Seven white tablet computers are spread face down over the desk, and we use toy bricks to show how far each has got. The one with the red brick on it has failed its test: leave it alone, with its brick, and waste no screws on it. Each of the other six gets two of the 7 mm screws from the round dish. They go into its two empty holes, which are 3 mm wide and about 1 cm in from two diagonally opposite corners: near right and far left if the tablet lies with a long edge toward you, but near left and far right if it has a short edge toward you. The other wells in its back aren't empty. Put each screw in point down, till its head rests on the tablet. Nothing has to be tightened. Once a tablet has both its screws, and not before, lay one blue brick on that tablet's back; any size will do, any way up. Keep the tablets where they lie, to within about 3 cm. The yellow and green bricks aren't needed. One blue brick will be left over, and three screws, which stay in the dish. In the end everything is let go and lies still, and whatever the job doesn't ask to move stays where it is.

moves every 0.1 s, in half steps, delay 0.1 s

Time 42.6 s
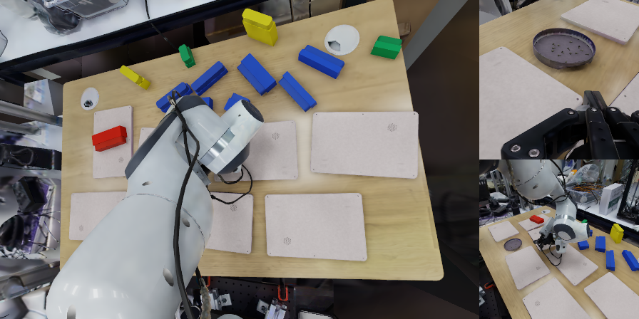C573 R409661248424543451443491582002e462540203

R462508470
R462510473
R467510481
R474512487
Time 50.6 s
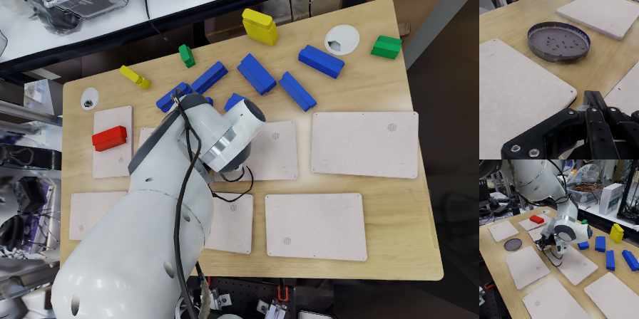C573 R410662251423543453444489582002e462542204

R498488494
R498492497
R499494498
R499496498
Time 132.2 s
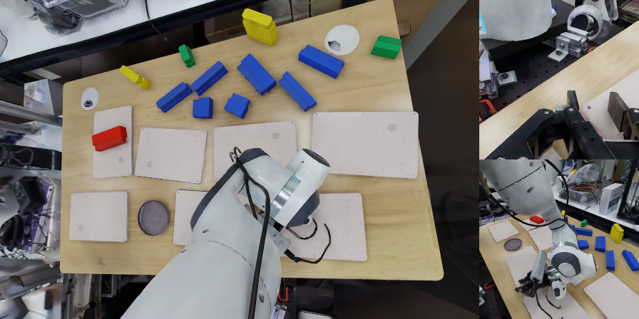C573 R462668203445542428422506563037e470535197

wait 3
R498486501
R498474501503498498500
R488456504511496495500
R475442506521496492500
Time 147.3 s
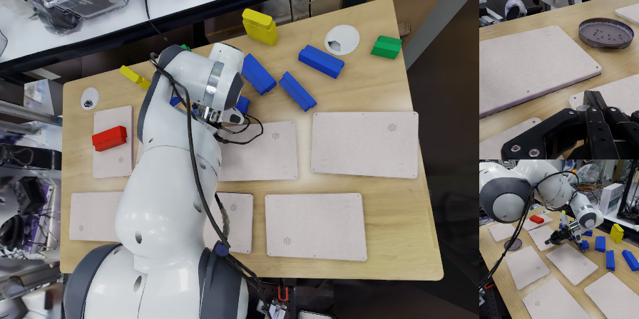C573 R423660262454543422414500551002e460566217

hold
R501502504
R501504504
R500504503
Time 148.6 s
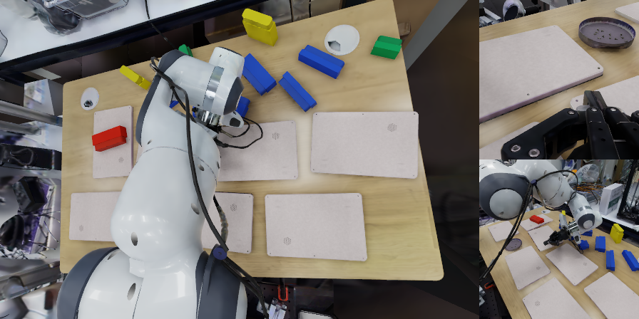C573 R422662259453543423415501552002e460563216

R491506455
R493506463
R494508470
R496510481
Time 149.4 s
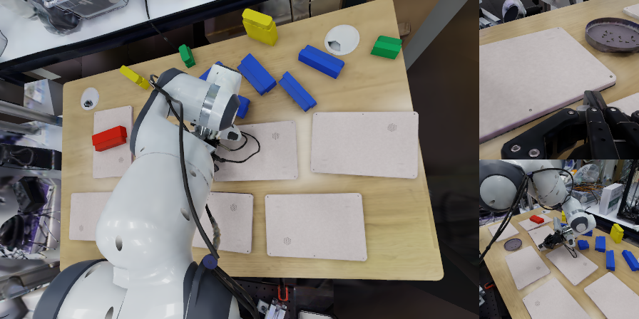C573 R420665252454543423415501552002e459559214

R503508500
R501508502
R501508502
R501508502
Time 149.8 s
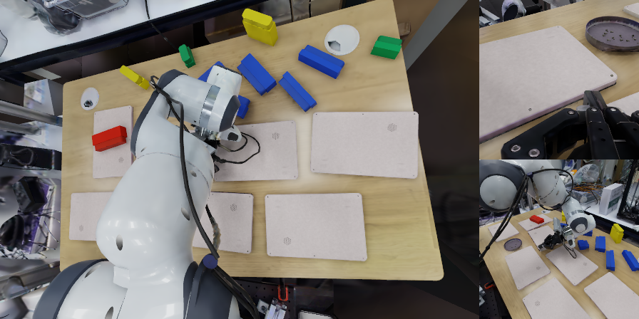C573 R420666252454544423415501552002e459559214

R503508500
R503508500
R501510502
R502510503
R502510503
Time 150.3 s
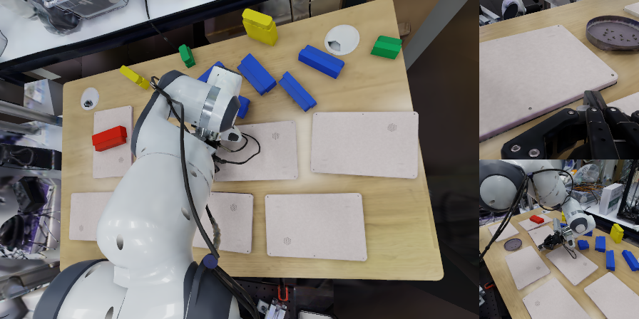C573 R420666252453544423414500552002e459559214

R502510503
R501510502
R501510502
R501510502
R501510502
R501508504
R501506504
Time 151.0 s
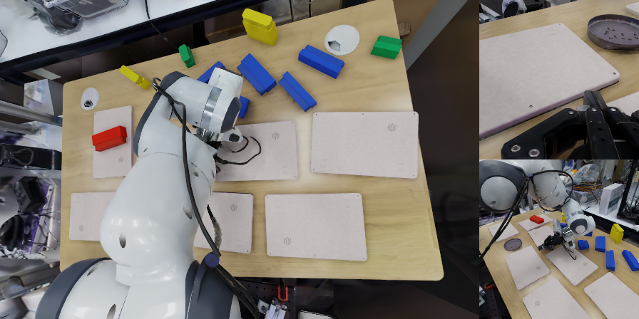C573 R420667251453543423414499552002e459559215

R502502506
R501502504
hold
hold
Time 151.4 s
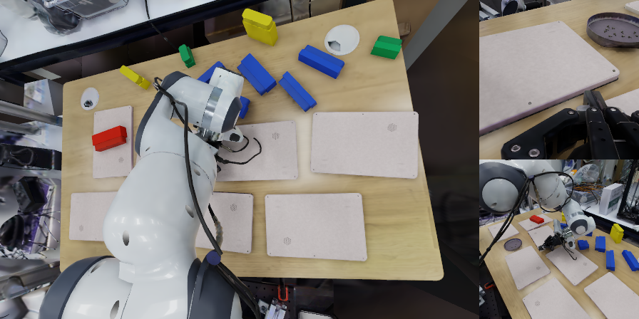C573 R420668252453544423414499552002e459560215

hold
R502502499
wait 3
R503504498
R503504498
R503504498
R502506499
R502506499
R502506499
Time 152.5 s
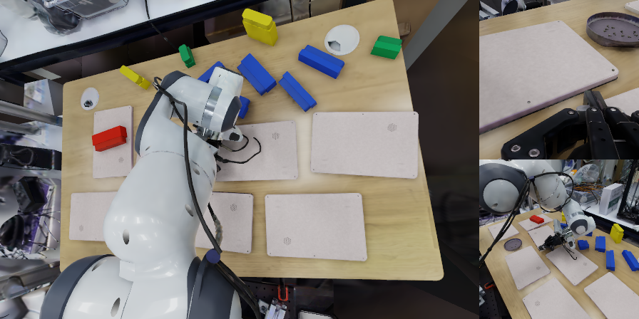C573 R420668252453543423414499551002e459561215

R502506499
R502506499
R502506499
R502506499
R502504499
R502504499
R500502500
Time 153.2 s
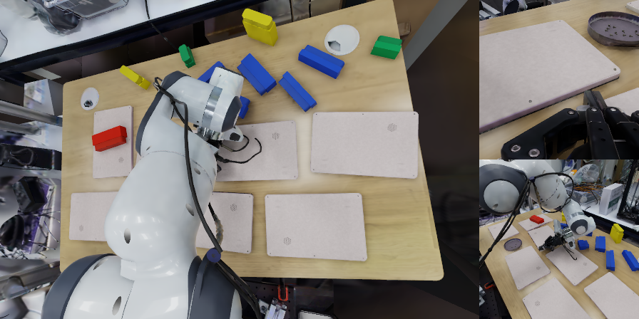C573 R420669252454543422414500551002e459561215

hold
hold
hold
R500498500500502500514
R500496500500502500508
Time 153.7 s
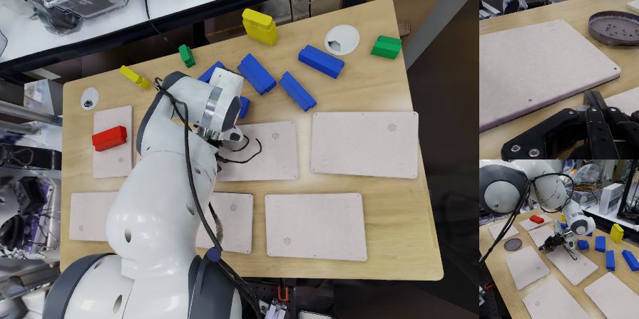C573 R421669252454543422414500551004e459561215

R501494502500502500514
R494492509
R497492510501502502526
R494492512501502502521
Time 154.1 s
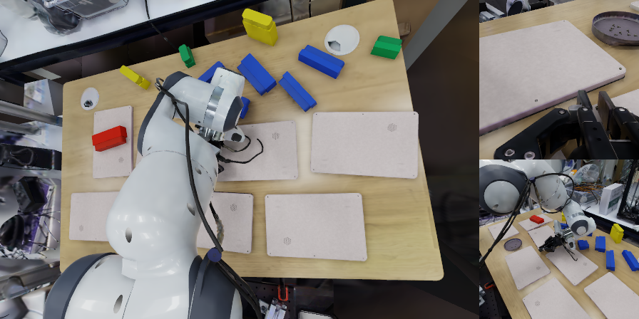C573 R422669251455543421414501550022e459561215

R492492513501502502519
R486492515504504502511
R483492517504504502500
R483492517502504503500
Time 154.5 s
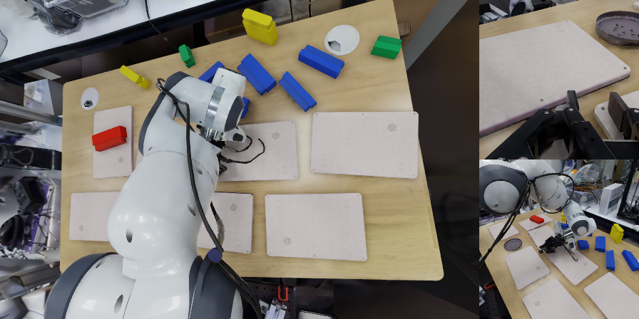C573 R423669251456543421413502550037e459561215

R482492515
R485492513
R491492504
R496492498
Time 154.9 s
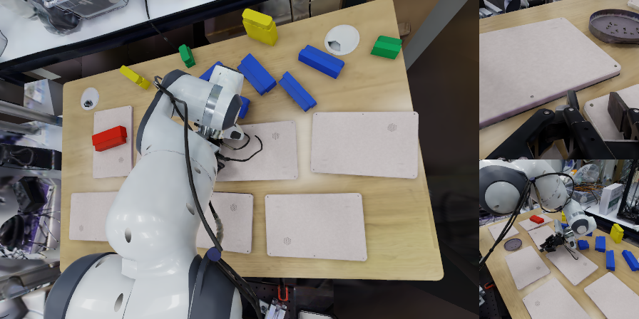C573 R421668254454544423414499551037e459561216

R501494494
R502494496
R504494495
R504494495
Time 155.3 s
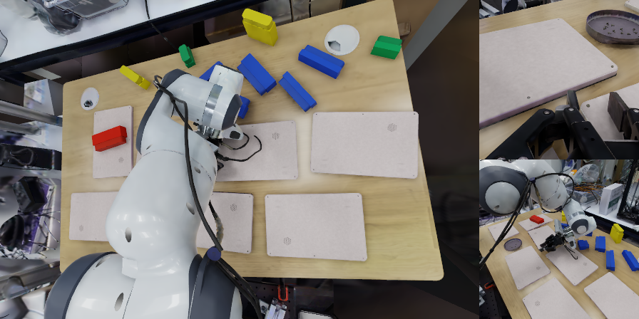C573 R421668254454544423414500551037e459562216

R504494495
R504494495
R502494496
R500496497
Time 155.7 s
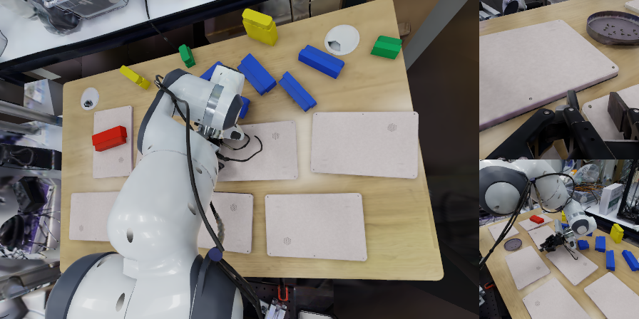C573 R421668253453543423414500552037e459562216

hold
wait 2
R499490498506498501500
R499482498510498500500
R497474495523494498500
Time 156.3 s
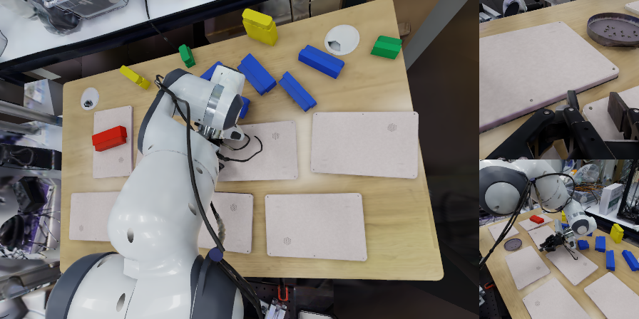C573 R421667253453543422414500551037e459560215

R499466491538490498500
R496464481557482497500
R495462469570474495500
R497464453579466491500
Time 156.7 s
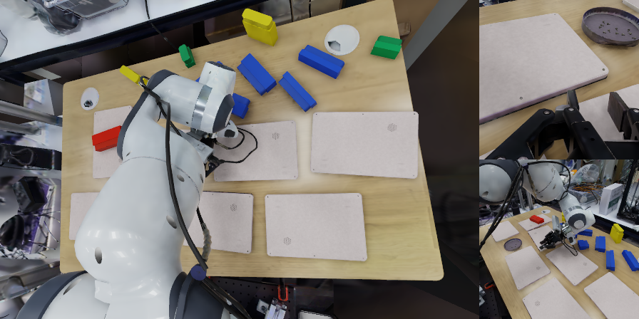C573 R417664256456560433412487546037e456546207

R497468441584458487500
R498472431584450484500
R497476426584446484500
R495480423582440481500
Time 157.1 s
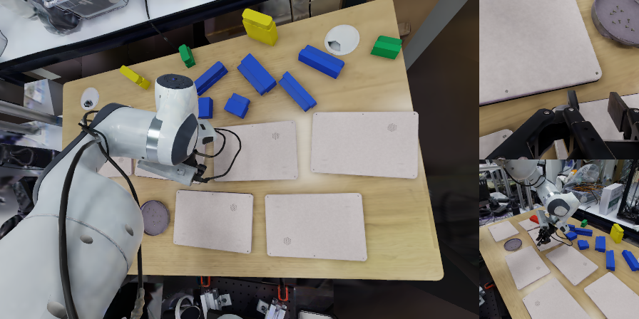C573 R412661251470584455405478521037e450528191

R496482425581434480500
R491484425577428477500
R488482428574424477500
R482482429566418476500
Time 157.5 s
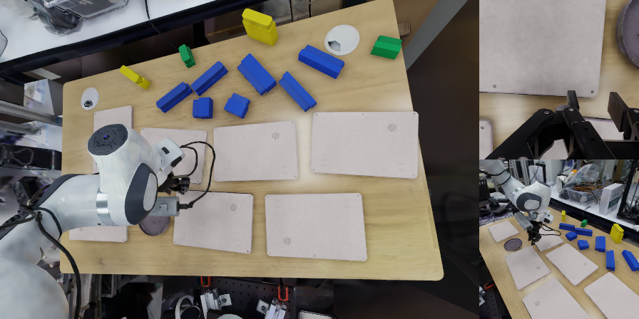C573 R406660243487597477402484489037e443517175

R478482430560412475500
R470484433550408477500
R465484437543406477500
R459488438529404479500
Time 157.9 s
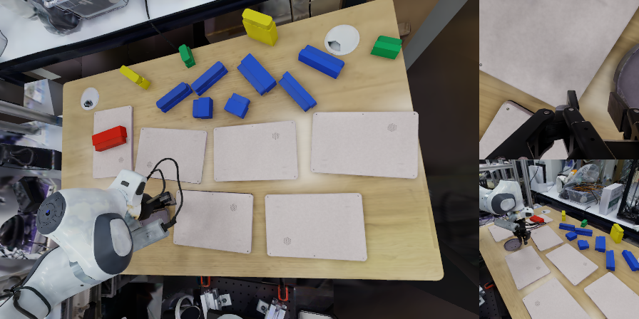C573 R400660233503600499415502447037e438512163

R454492442522402482500
R451496449509402489500
R454502456500402493500
R465506468493412497500
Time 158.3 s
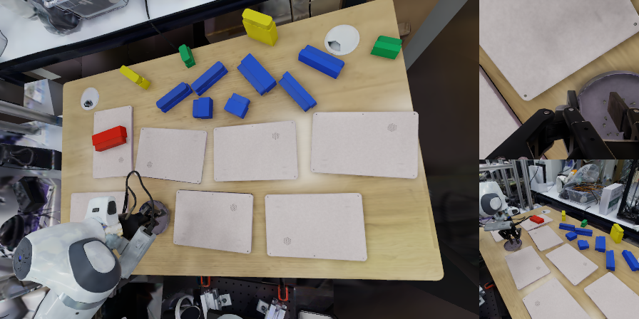C573 R391661223509599506452510413037e436511158

R472510478491420501500
R478516483489436505500
R482520488487448506500
R483520493490460507500
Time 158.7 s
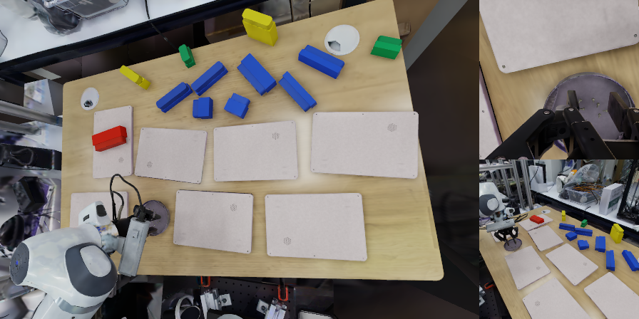C573 R389663220507600502477504403037e435512159

R483518500493468507500
R483516504495474506500
R486516508497480507500
R487514509497484507500
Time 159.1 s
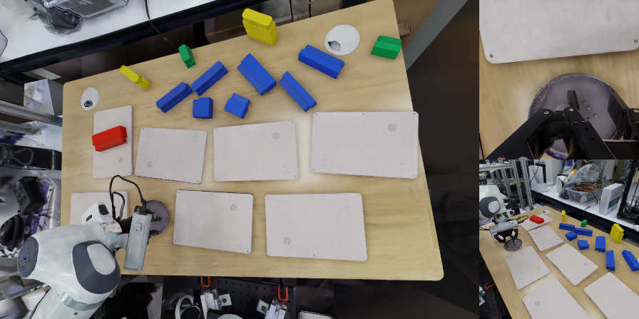C573 R388665219506600499485500401037e435512162

R490512510500486507500
R489508512502488506500
R492504513502490506500
R492502513503490505500
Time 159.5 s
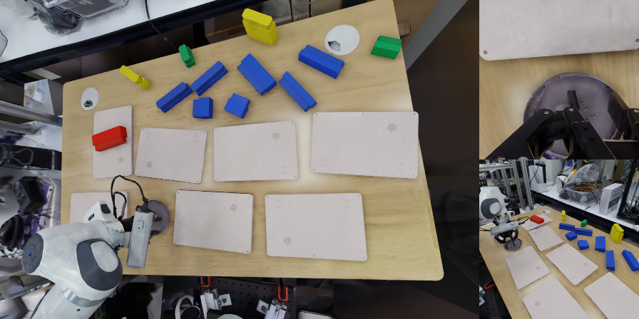C573 R388666218506600498486499401037e435513164

R493500515503490505500
R493500515503490505500
R495500511502490503500
R497500507501494502500
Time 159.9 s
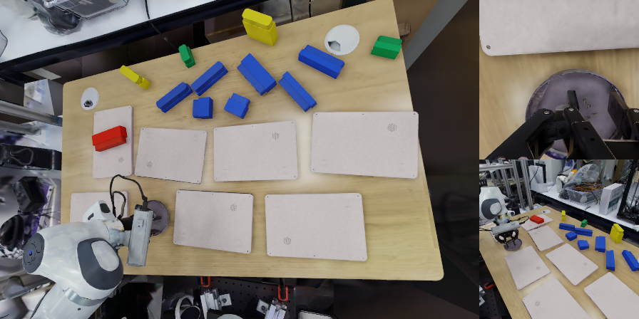C573 R387666220504600499490500401037e435513164

R498502504
hold
hold
hold
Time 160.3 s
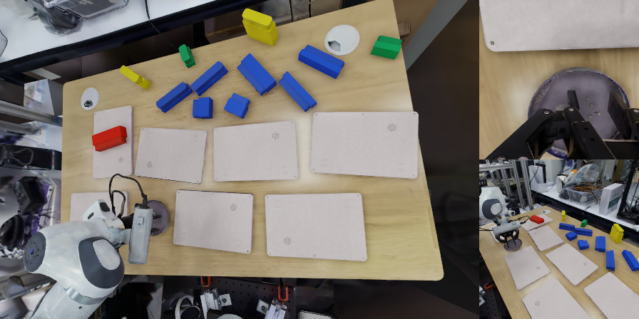C573 R387666220503600499491499400037e435513165

hold
hold
R502500499500500500475
R502500499500500500475
R502502499500500500479
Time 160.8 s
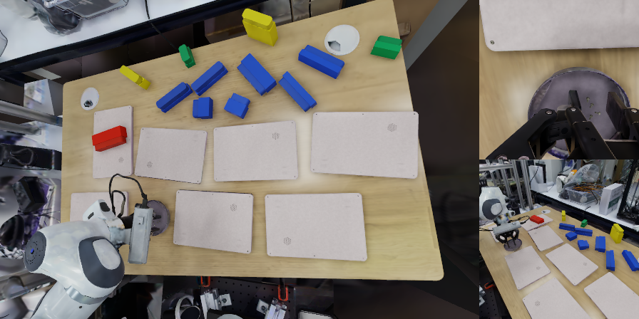C573 R387666220503600499491500400024e435513165

R502504499500500500489
R500508500
R500510500
R500514500
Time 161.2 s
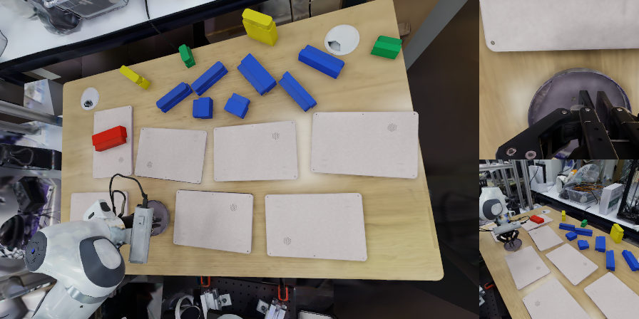C573 R387667221504600499492500400012e435514166

R499516498
R497516500
R494514499
R493512497
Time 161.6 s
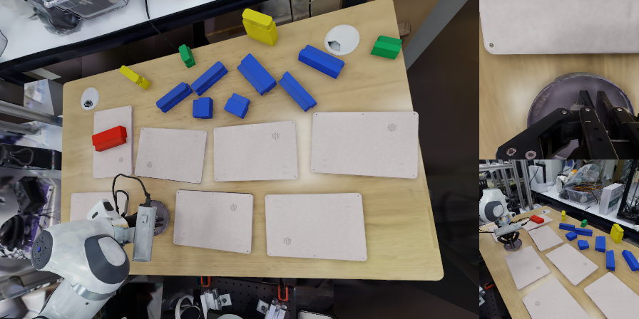C573 R388669221504600499493499400012e435514168

R493510497
R493508497
R493508497
R494506499
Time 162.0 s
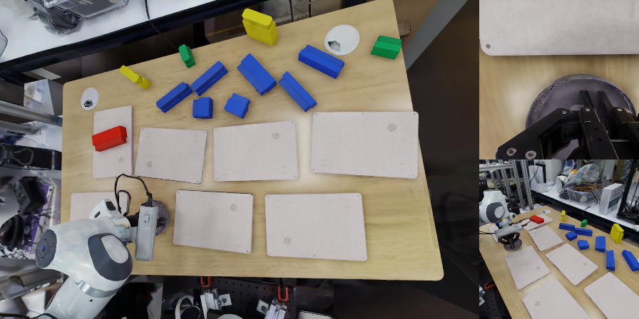C573 R388671221503600499493499400012e435515170

R494506499
R494504499
R494504499
R493504497
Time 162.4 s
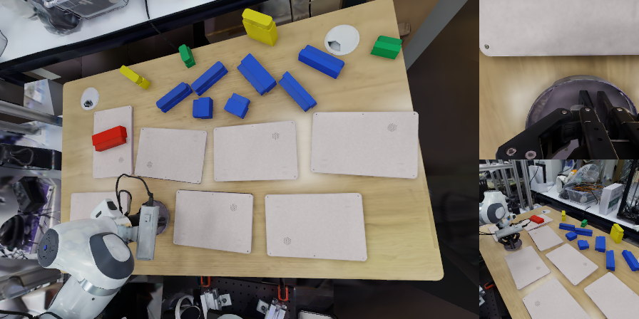C573 R388671221503600499493499400012e435516171

R493504497
R493504497
R494502499
R494502499
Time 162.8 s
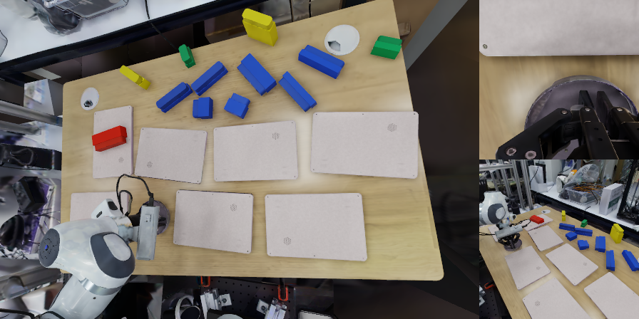C573 R388672220503600499493499400012e435516171

R494504499
R494504499
R494504499
R494504499
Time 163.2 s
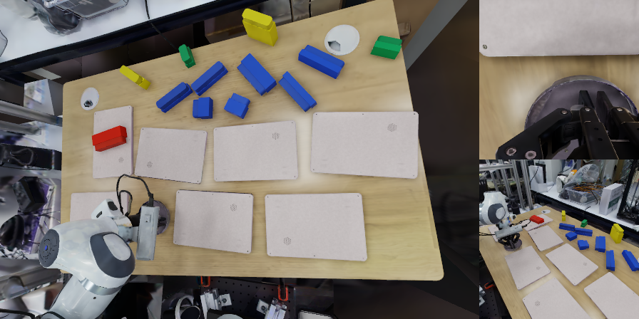C573 R388672221504600499492500400012e434516171

R494504499
R494504499
R494504499
R494504499
R494504499
R494504499
R494504499
R494504499
R494504499
R494504499
R494500499
R494494499
R494494499
R494494499
R494496499
R494496499
R494498499
R494498499
R494498499
R494500499
R494500499
R494502499
R494502499
R494504499
R494504499
R494504499
R494504499
R494504499
R494504499
R494504499
R494504499
R494504499
R494504499
R494504499
R494504499
R494504499
R494504499
R494500499
R494494499
R494494499
R494494499
R494496499
R494496499
R494498499
R494498499
R494498499
R494500499
R494500499
R494502499
R494502499
R494504499
R494504499
R494504499
R494504499
R494504499
R494504499
R494504499
R494504499
R494504499
R494504499
R494504499
R494504499
R494504499
R494504499
R494504499500502500488
R494504499500502500488
R494504499500502500490
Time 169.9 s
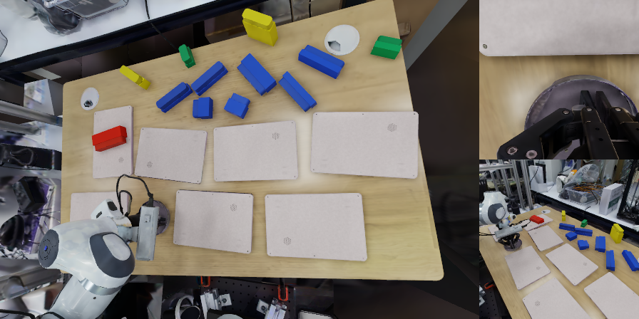C573 R388672220504600499492500400002e434516171

R497504500
R497504500
R497504500
R497504500
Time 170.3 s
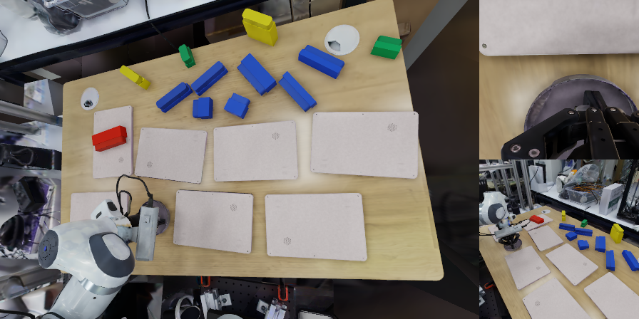C573 R388672220504600500492500400002e434516171

R497502500
R497502500
R497502500
R497502500
R497502500
R497502500
R497502500
R497502500
R497502500
R497502500
R497502500
R497502500
R497502500
R497502500
R497502500
R497502500
R497492500500502503498
R497482500
R496464501499510506498
R495446503499516508498
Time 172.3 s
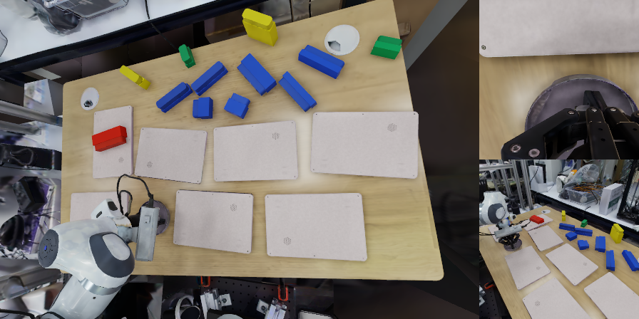C573 R387672221503600499488499401002e434515170

R502430513499530513498
R511418522499540516498
R514416534495554518498
R516420540492564520498
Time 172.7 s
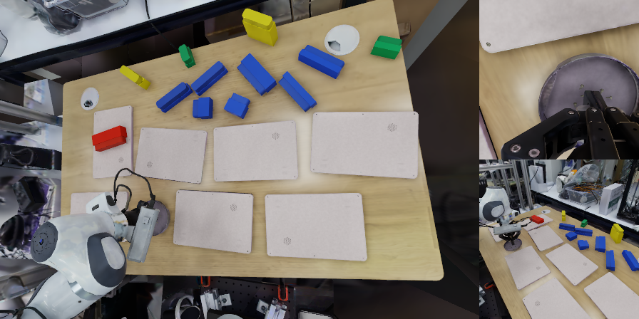C573 R384663226490599498463494407002e435514166

R511430554486572525498
R504438561481576528498
R497446573475578530498
R492452582470578531498
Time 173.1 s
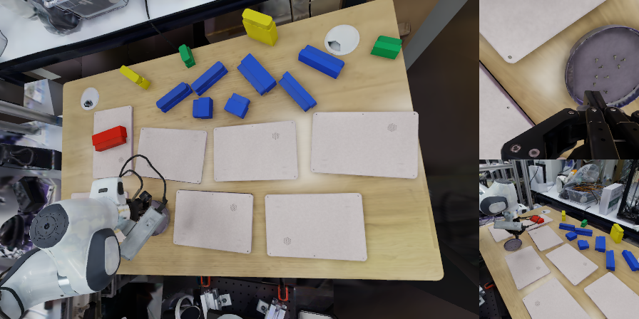C573 R385656237475597497431480431002e437513165

R483462588464580533498
R475470593461580535498
R472478598457578536498
R468480604452578536498
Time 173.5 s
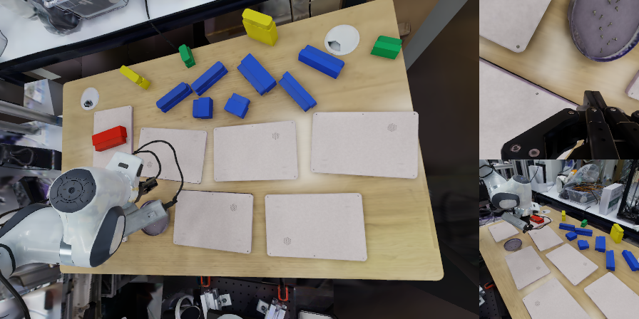C573 R384652252459591495414459470002e440516172

R464482606448576537498
R463482607445574536498
R461482608442570536498
R460480609442566536498
